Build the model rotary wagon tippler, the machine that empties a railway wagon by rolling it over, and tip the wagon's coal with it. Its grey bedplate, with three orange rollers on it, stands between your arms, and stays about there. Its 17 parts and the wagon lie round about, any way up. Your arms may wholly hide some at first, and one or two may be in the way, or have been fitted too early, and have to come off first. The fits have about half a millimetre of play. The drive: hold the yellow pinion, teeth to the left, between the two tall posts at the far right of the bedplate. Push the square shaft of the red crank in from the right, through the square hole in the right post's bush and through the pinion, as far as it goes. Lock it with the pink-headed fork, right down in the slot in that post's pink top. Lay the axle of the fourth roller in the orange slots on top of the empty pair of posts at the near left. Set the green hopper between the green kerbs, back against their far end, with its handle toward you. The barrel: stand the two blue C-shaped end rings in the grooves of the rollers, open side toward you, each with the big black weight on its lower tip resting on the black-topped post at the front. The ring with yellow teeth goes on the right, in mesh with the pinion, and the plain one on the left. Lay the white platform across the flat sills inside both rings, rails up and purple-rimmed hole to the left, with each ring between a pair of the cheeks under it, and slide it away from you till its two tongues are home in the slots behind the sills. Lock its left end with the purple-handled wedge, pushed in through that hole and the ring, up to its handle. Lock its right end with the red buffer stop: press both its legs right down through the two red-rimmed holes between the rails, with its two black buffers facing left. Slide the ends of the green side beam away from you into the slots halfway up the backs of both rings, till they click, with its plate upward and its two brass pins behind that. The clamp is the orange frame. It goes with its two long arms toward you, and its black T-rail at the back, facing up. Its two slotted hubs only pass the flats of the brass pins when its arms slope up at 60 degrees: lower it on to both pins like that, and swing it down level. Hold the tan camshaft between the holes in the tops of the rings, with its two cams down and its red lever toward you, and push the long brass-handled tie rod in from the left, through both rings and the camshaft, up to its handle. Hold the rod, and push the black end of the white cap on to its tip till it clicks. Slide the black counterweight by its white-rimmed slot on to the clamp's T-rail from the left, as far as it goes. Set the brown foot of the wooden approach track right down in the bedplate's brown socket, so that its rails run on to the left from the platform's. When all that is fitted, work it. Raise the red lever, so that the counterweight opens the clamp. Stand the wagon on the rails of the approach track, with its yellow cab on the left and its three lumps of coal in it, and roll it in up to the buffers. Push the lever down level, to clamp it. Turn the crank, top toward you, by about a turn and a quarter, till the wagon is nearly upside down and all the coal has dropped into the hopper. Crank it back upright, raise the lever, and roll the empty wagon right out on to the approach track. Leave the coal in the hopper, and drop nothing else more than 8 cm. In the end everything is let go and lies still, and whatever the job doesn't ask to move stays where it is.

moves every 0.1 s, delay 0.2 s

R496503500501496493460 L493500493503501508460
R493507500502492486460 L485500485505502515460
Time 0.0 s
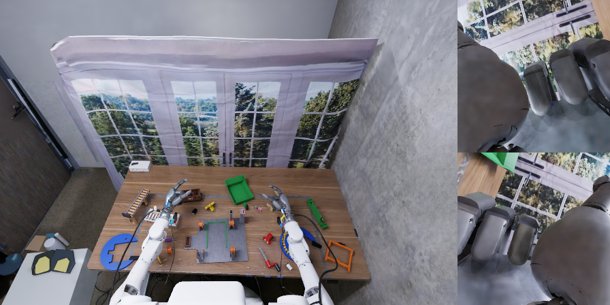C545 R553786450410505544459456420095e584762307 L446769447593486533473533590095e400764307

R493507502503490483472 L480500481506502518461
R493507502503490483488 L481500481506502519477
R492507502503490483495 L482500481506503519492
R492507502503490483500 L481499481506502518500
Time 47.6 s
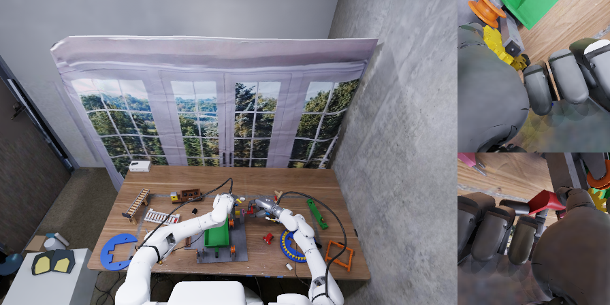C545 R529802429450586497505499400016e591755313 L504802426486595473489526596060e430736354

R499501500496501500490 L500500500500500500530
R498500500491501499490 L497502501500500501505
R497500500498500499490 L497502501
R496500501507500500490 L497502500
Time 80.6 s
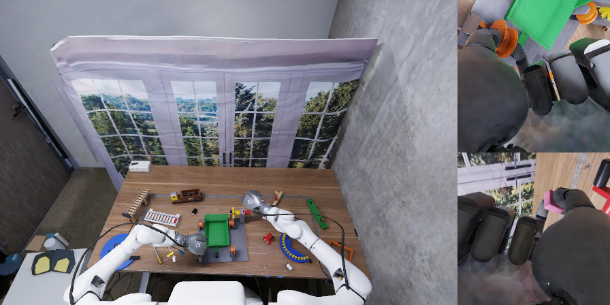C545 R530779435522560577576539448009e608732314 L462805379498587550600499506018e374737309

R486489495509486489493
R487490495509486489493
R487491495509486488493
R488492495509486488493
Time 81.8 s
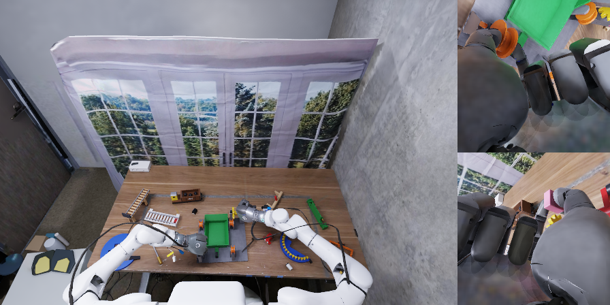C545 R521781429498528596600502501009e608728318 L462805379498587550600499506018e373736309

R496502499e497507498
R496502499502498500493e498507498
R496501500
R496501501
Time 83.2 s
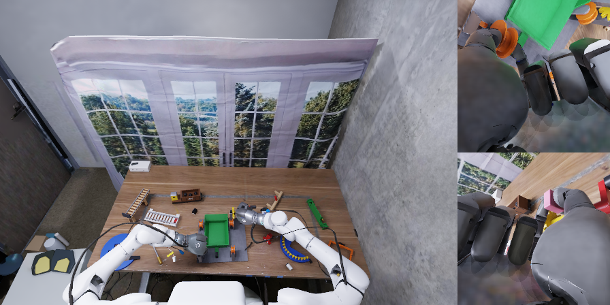C545 R520786429496526596600501504009e607731317 L462805379498587550600499506018e373736309

hold
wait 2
R501503501500500501493 L498502499
R502505502500499502493 L497505499499501500490
R503508501 L497508498
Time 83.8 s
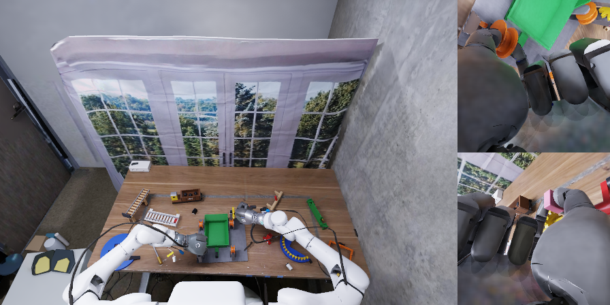C545 R519785429496526597600501504009e607731317 L462805379498587550600499506018e373736309

R502509500 L498509499
R500509499 L500508500
R500509499 L500509500
R500510499 L500509499
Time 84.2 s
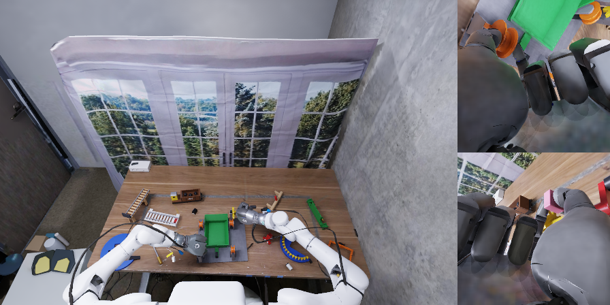C545 R520787429494525597600502505009e607732317 L461807379499587549600499505018e373736309

R500510499 L500510499
R501509498 L500506500
R502509497 L500503501
R502509497
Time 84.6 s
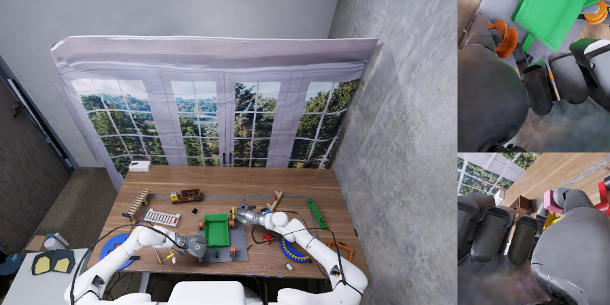C545 R519788430494524597600503505009e606733317 L462810379499587549600499504018e374737309

R502509497
R502509497
R502508497
R502508497
R502508497
R502508497
R502509497
R502508497
R502508497
R502508497
R502506497 L500501500500500500515
R501503497 L500500501500500500515
R501501496498502499494 L500500501500500500512
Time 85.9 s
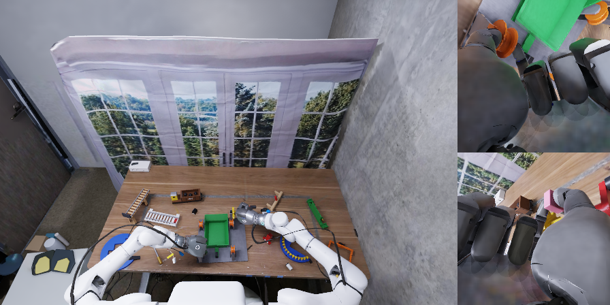C545 R519788430494524597600503505009e606733317 L462810379499587549600499505018e374737309

R501499496
R501500497
R502501499
R502502500
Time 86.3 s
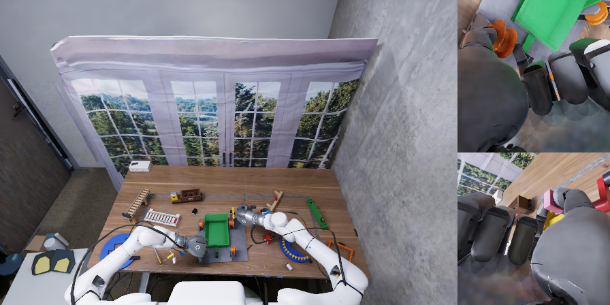C545 R519788429496526596600503504009e607732317 L462810379499587549600499505027e374737309

R502503501
R502503501
R502504501
R502504501
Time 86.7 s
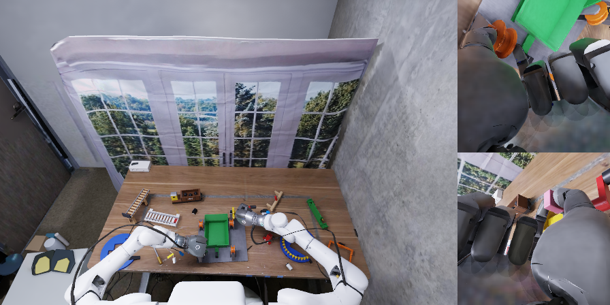C545 R519789428495526596600503504009e607732317 L462810379499587549600499505027e374737309

R502503501
R502503500
R502502500
R502502500
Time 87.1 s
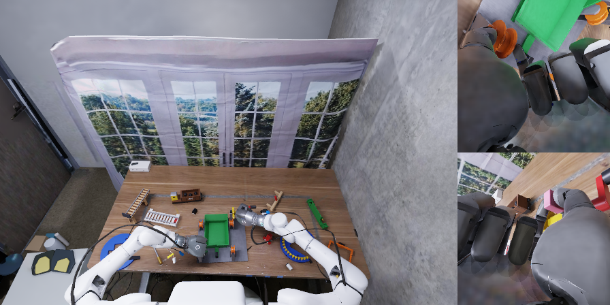C545 R519789429495526596600503504009e606733317 L462810379499587549600499505027e374737309

R502502500
R502502500
R502502500
R502502500
R502502500
R502502500
R502501500
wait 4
R501503500
R501505501
R501507501
R501507500
R501508500
R501509500
R501509500
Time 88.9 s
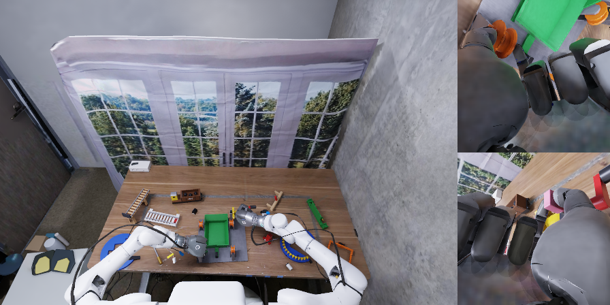C545 R520791429495526597600503504009e606733317 L462810379499587549600499505027e374737309

R501509500
R501509499
R501509499
R501509499
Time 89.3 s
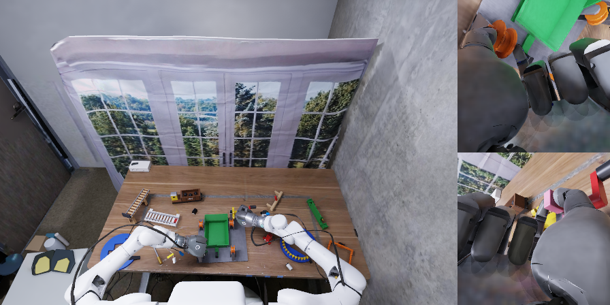C545 R520793429495526597600503504009e606734317 L462810379499587549600499505027e374737309

R501509499
R501507499
R501504499
R501504500
